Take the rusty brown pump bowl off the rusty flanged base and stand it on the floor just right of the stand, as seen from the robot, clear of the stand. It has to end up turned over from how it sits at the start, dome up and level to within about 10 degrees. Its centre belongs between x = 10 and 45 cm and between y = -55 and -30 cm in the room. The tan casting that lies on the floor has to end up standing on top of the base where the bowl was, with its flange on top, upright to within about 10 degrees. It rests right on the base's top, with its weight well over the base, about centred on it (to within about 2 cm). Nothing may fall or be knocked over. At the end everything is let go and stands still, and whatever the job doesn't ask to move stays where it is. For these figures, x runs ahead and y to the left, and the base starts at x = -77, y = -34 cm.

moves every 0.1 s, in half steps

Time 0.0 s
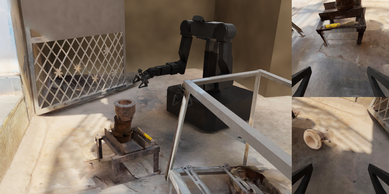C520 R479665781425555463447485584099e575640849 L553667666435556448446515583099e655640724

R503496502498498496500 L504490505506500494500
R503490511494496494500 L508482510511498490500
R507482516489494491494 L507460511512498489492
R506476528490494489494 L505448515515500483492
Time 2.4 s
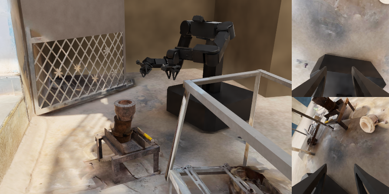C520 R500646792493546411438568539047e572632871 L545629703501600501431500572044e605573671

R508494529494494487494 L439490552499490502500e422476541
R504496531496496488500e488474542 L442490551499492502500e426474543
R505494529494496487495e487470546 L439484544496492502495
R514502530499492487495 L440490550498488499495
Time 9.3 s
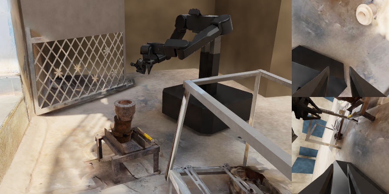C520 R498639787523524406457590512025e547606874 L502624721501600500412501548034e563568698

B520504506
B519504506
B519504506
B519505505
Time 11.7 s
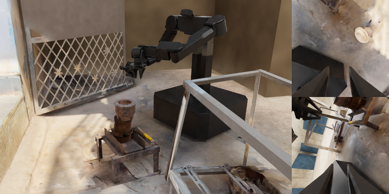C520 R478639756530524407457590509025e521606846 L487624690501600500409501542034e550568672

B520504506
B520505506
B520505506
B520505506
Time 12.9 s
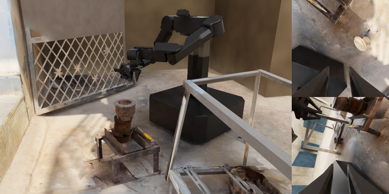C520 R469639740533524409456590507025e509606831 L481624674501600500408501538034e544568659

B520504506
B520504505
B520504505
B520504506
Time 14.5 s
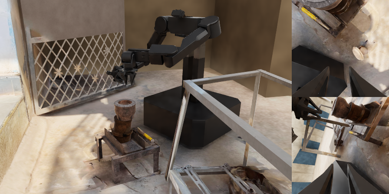C520 R459639719537524410456590505025e494606812 L473624654501600500406501534034e537568641

B520504506
B520504506
B520504506
B520504505
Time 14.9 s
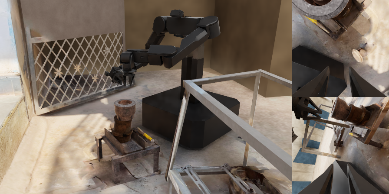C520 R456639714538524411456590505025e491606807 L471624649501600500406501533034e535568637

B520504505
B520504506
B520504506
B520504506
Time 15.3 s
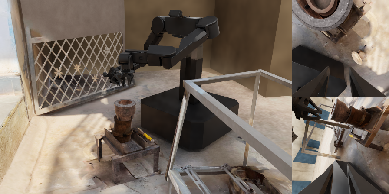C520 R453639708540524411456590504025e487606802 L469624643501600500405501532034e534568632

B520504506
B520504506
B520504505
B520504505
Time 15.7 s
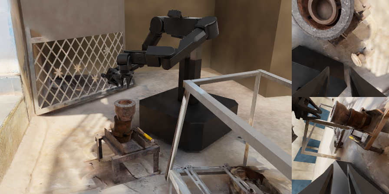C520 R451639702541524412456590504025e483606797 L468624638501600500405501531034e532568627

B520504506
B520504506
B520504506
B520505506
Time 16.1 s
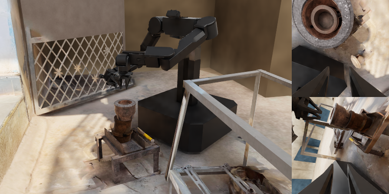C520 R449639697542524412456590503025e480606791 L466624632501600500404501529034e531568623

B520505505
B520504505
B520504506
B520504506
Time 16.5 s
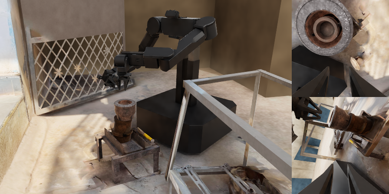C520 R446639691543524413456590503025e477606786 L465624627501600500404501528034e529568618

B520504506
B520504506
B520504506
B520504506
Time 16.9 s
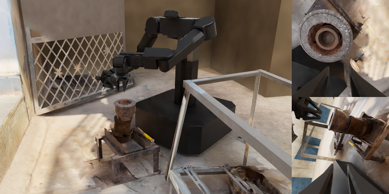C520 R444639685544524413456590502025e473606781 L463624622501600500404501527034e528568613

B520504506
B520504505
B515503504
B510502502
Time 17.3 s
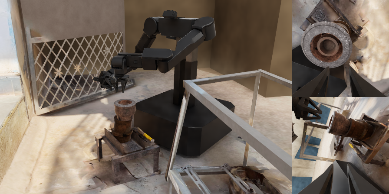C520 R442639680545524414456590502025e470606776 L462624617501600500403501526034e527568609

B506502501
hold
hold
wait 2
L500498500500506500500
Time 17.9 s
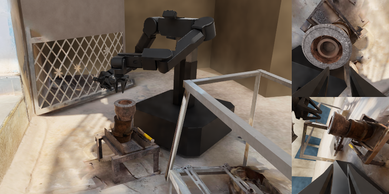C520 R442639679545524414456590502025e470606775 L462624616501600500403501526034e526568608

L501498504500512500500
L504498504499518501500
L505496509501526501500
L511500503500530500500e514478477
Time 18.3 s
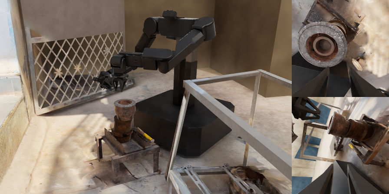C520 R442639679545524414456590502025e470606775 L461624620500600503409499542034e527568607

L514502498497532500500e515472472
L508490488491536502500
L507488499499534501500
L513496502499534499500
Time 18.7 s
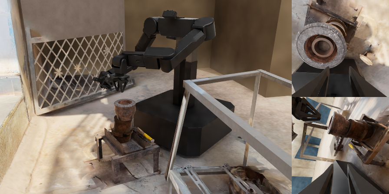C520 R442639679545524414456590502025e470606775 L462624621500600501423499564034e529565604

L511496501497534500500e510466478
L510494499497534500500e510458478
L509488489493536501500
L510496496497534500500
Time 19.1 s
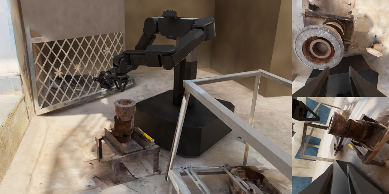C520 R442639679545524414456590502025e470606775 L463624623499600501443499582034e531560601

L513500499497532500500
L513496499497532500500e506458483
L511494498499534501500e505450485
L508490485493530501500
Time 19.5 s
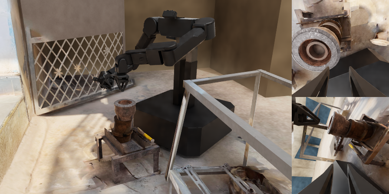C520 R442639679545524414456590502025e470606775 L464624626499600501465498594034e531555599

L512496492497522500500
L513502496499516499500
L509498492499514499500e500470494
L505496487497506500500e499470496
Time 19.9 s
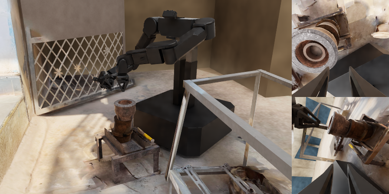C520 R442639679545524414456590502025e470606775 L465625627499600503477497597034e532553598

L502490479493500501500
L503496489
L505498490
L505498487
L505498487
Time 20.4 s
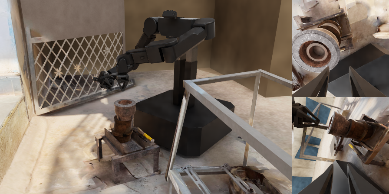C520 R442639679545524414456590502025e470606775 L465624627499600501478498598034e531551598

L505498490
L503498492
L503498492
L502498490
L502498490
L502498490
L502498490
L503512486
L505526482497498497500
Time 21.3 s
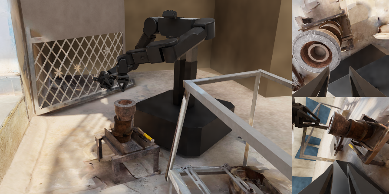C520 R442639679545524414456590502025e470606775 L465624626498600500478499598034e532551598

L507544480499496496500
L505558479499494496500
L509544489500496494500
L504536496
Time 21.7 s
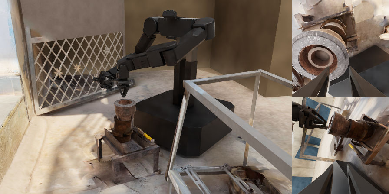C520 R442639679545524414456590502025e470606775 L466632622500600499477501597034e532555598

L499534499e491510511
L501532499e491508511
L504530504
L497526511
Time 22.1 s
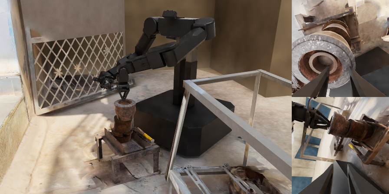C520 R442639679545524414456590502025e470606775 L466637620500600498476502597034e532556599

L499528514
L502528514
L502532514
L504538513
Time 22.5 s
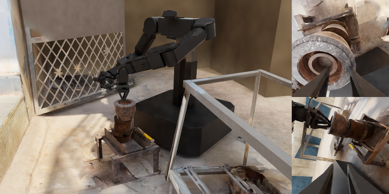C520 R442639679545524414456590501025e470606775 L466637620500600499476501597034e532556599

L507544510
L508550509
L511552506
L514552504500496494500
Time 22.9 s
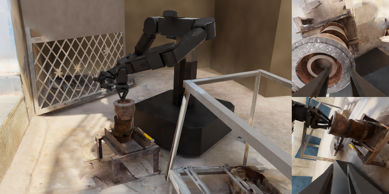C520 R442639678545524414456590501025e470606774 L464638621498600499478500597034e531557600

L518550502500496494500
L520550501500496494500
L500500500500500500500 B500500500
L500500500 B500500500
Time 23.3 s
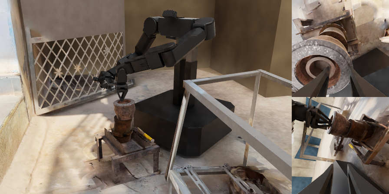C520 R442639679545524414456590502025e470606775 L463637621498600499478501598034e530557600

L500492500
L501494501
hold
L503488503
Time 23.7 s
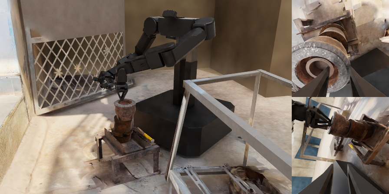C520 R442639679545524414456590502025e470606775 L463637621498600499478501598034e530556600

L503474503
L504470502500504500500
L507478505500510500500
L512490508501512499500
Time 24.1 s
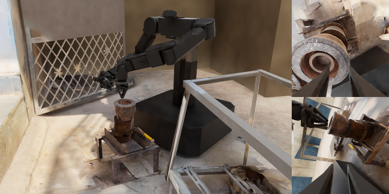C520 R442639679545524414456590502025e470606775 L464633622498600499482501598034e531554599

L515496508503512497500
L515496505501512499500
L514496503500512497500
L513496505500514497500
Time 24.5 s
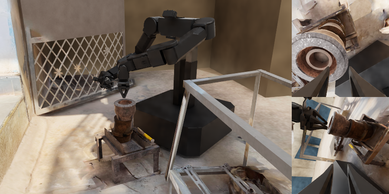C520 R442639679545524414456590502025e470606775 L467633624500600500491500600034e532553597

L510496505500512500500
L508496500500506500500
L506498497
hold
